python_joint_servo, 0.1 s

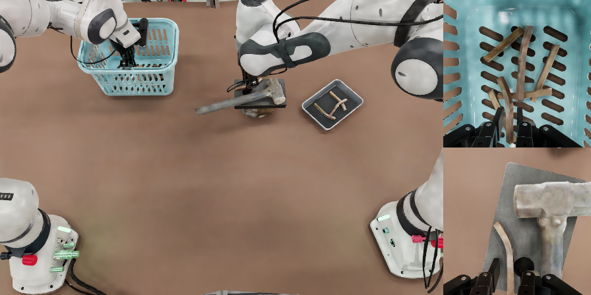R joints 34 27 9 -107 -6 133 125, 470 -98 111, 0 -1 -100, -98 -21 0, 28. L joints -2 37 -19 -104 15 139 63, 616 314 52, 0 -4 -100, -100 3 0, 22. Camera -245 9 1071, 45 -1 -89, -4 -100 -1
right.servo_j([0.592, 0.466, 0.157, -1.859, -0.111, 2.329, 2.178])
right.gripper.move(0.028)
left.servo_j([-0.043, 0.641, -0.331, -1.815, 0.260, 2.419, 1.106])
left.gripper.move(0.022)

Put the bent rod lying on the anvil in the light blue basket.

right.servo_j([0.586, 0.411, 0.165, -1.850, -0.097, 2.267, 2.167])
left.servo_j([-0.003, 0.524, -0.379, -1.820, 0.212, 2.304, 1.136])
left.gripper.move(0.028)
